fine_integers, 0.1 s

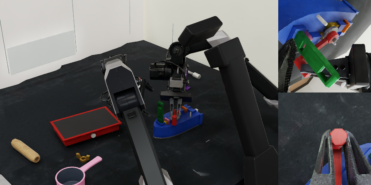R 286 -13 92, -48 60 -64, 78 62 -1, 16. L 382 16 119, -5 -72 -70, 49 -63 61, 93. Camera -491 881 843, 64 -60 -49, -68 -73 0
28637,-1341,9176,-10036,-20774,-4620,1581,38166,1621,11945,22925,5685,-3129,9306

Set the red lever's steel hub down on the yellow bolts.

28600,-1390,9694,-10040,-20786,-4681,0,38181,1631,11946,22929,5685,-3119,9397
